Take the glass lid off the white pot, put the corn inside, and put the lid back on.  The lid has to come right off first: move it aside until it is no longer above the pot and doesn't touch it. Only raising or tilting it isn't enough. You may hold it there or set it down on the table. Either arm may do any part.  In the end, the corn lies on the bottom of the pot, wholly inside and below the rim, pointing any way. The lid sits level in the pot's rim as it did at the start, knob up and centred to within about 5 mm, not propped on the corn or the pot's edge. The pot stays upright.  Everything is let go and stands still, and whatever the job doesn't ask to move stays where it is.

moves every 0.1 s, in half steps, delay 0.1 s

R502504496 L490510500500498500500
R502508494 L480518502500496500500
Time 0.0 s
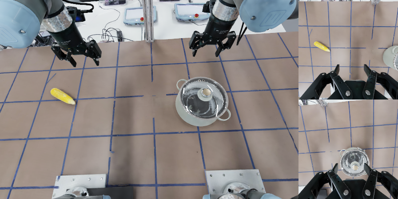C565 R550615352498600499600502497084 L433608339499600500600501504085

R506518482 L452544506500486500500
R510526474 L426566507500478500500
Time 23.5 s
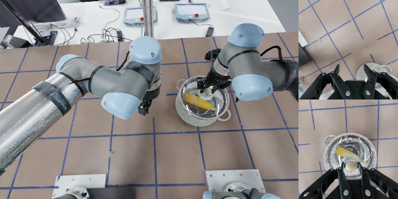C565 R559648329500600500600500497046 L494640310500600499545501589085

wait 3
R502504500
R502510500
R502512500
R500512502
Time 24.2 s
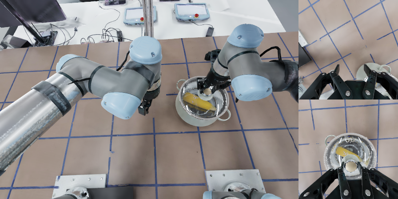C565 R559648328500600500600500497046 L494640310500600499545501589085

R500510502500500500528
R500506502500500500528
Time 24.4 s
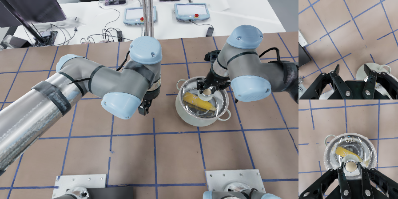C565 R559649328500600500600500497046 L494640310500600499545501589085

R500502500500500500528
R502498500500500500528
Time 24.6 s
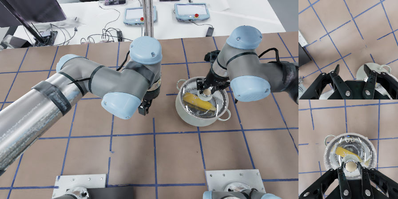C565 R559649329500600500600500497053 L494640310500600499545501589085

R502486500500500500523
R502476500500500500509
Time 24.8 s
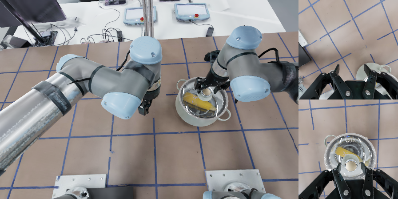C565 R559649329500600500600500497074 L494640310500600499545501589085

R500444500500500500505
R500416502500500500505
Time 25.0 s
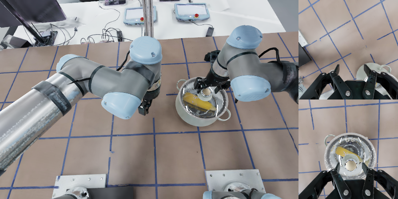C565 R559648328500600500600500497076 L494640310500600499545501589085

R500398502500500500506
R500390500500500500505
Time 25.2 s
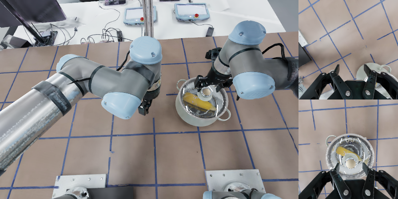C565 R559643329500600500600500497078 L494640310500600499545501589085

R500404500500500500506
R500422500500500500506
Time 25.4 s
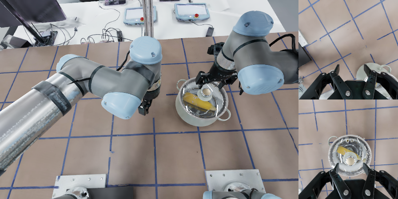C565 R559636329500600499600500497081 L494640310500600499545501589085

R500446500
R500466500
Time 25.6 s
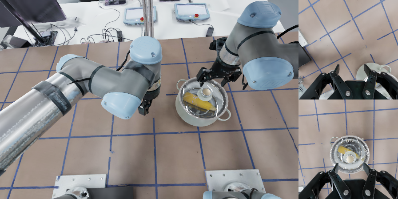C565 R559632329500600499600500497084 L494640310500600499545501589085

R500480500
R500488500
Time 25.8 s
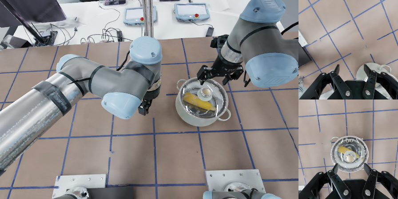C565 R559631329500600499600500497084 L494640310500600499545501589085

R500492500
R500494500
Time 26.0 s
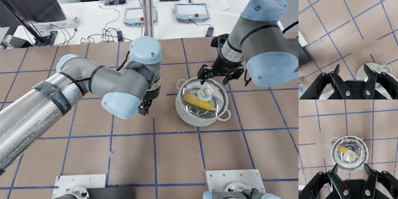C565 R559630328500600499600500497084 L494640310500600499545501589085

R500498500
hold
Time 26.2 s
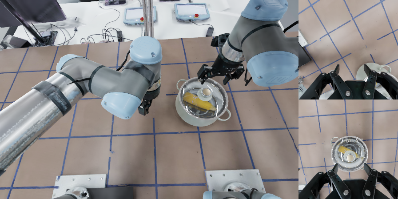C565 R559630328500600499600500497084 L494640310500600499545501589085

hold
hold
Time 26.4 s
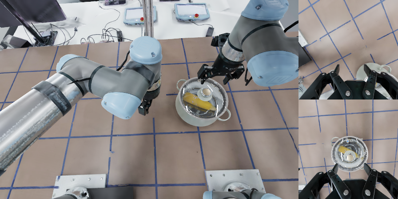C565 R559630328500600500600500497084 L494640310500600499545501589085

hold
hold
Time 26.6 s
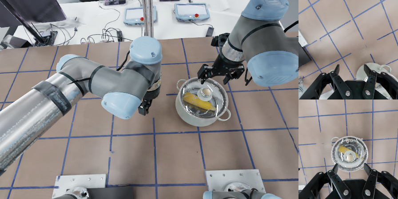C565 R559630329500600500600500497084 L494640310500600499545501589085

hold
hold
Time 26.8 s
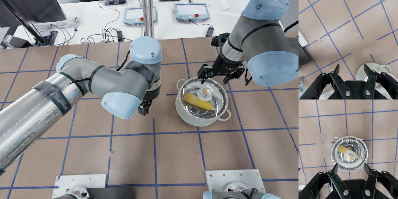C565 R559630329500600500600500497084 L494640310500600499545501589085

hold
hold
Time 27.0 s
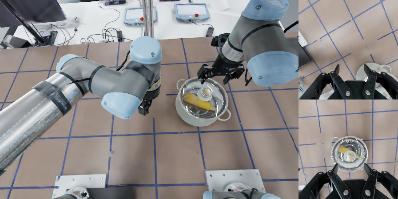C565 R559630329500600500600500497084 L494640310500600499545501589085

hold
hold
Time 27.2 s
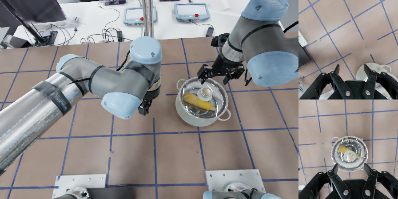C565 R559630329500600500600500497084 L494640310500600499545501589085

hold
hold
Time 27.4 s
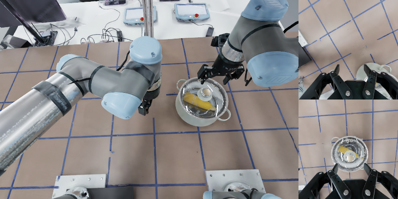C565 R559630328500600500600500497084 L494640310500600499545501589085

done
